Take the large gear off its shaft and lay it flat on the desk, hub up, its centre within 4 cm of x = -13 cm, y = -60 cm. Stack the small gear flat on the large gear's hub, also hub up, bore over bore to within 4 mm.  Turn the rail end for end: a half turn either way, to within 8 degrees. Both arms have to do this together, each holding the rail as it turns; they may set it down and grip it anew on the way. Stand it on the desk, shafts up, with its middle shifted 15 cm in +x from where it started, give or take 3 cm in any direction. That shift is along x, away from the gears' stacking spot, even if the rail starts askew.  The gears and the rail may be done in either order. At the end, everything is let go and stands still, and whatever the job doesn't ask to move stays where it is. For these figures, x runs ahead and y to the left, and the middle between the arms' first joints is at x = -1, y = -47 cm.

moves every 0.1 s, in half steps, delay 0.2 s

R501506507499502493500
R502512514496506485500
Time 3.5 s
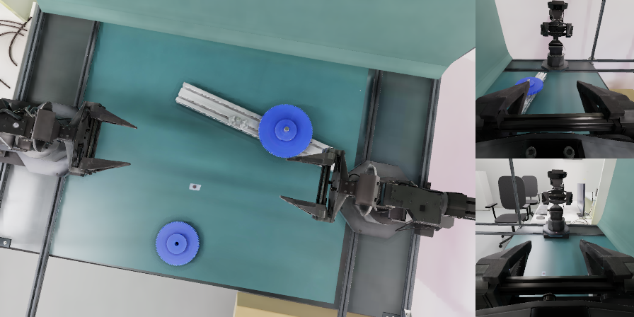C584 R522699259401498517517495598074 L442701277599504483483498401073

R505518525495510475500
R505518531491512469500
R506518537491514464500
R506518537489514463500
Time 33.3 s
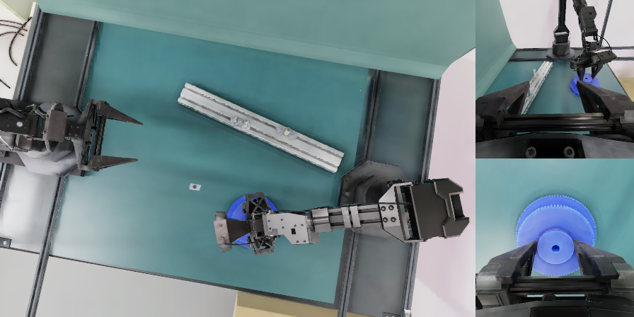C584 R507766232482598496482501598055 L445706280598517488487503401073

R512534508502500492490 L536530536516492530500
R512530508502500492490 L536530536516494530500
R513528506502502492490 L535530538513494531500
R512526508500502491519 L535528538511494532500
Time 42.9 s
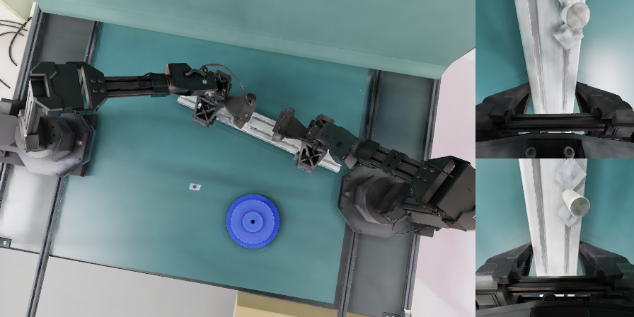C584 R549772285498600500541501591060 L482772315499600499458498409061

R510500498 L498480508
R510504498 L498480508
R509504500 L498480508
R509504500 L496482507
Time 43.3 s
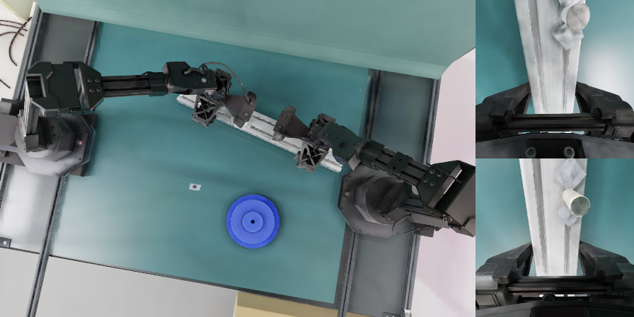C584 R549769284497600500541501591060 L482770314499600499458498409060

R509504500 L498482508
R510504498 L496482507
R509504500 L498480508
R508500506498492495490 L488480496503492499490
R508498515498486495490 L479478485503484499490
R504500529498472495490 L466478465501470498490
R500504540498462495490 L455482451500462500490
R494506548498458495490 L454484444500456500490
R489506548498454495490 L456486440500454500490
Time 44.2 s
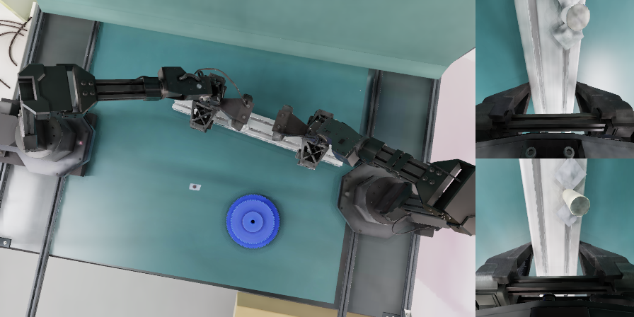C584 R548768287497600501530500595060 L479769310499600499469499405060

R486506551498454495490 L460488433500452500490
R484506550498454495490 L464488433501452498490
R479506552498454495490 L469488433501452498490
R475508550498454495490 L470488434501452498490
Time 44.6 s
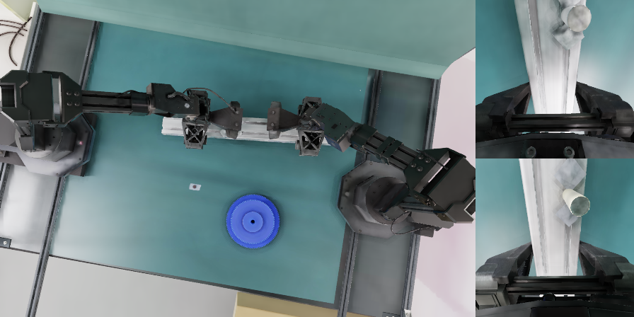C584 R544768297497600501500499600060 L471769296498600499500499400061

R471508550498454495490 L477488435501454498490
R469508549498454495490 L484488434501452498490
R463506551498452495490 L488488434499452497490
R460506549498454495490 L493488434499452497490
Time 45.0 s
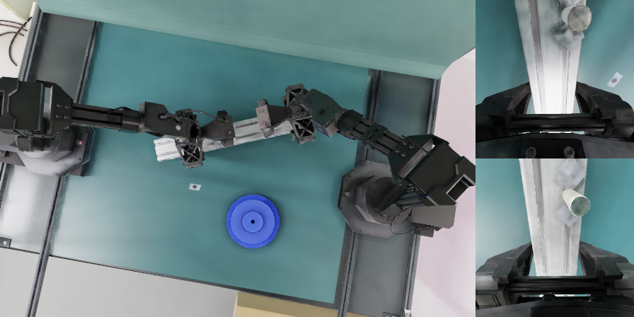C584 R538768304497600501475498597060 L467769286498600500525500403060

R454506547498454495490 L495488437499452497490
R450506542498452495490 L498488436498452499490
R446506540498452495490 L503488436498452499490
R445506539498452495490 L509488437500452500490
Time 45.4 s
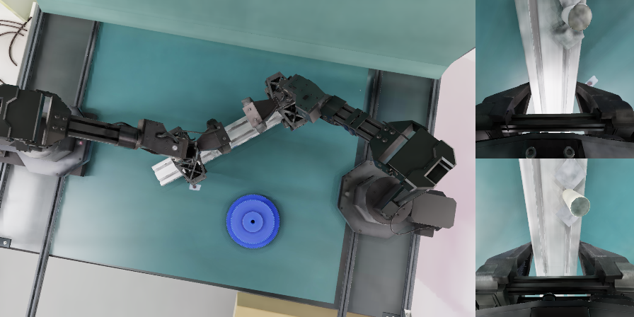C584 R528768312497600501449498586060 L465769275499600500551501414060

R439504537500452496490 L514492440500452500490
R437506533500452496490 L518494442500452500490
R432504529500452496490 L520496447500452500490
R428504527500450496490 L522496451500452500490
